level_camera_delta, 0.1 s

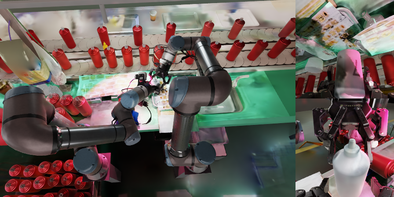R 44 844 604, -40 61 -68, -87 -1 50, 78. L 34 799 587, 42 56 71, -86 0 51, 55. Camera 1072, -1 86 52, 100 1 0

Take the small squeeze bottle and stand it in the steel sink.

R497503494500500500460 L500500500500500500460
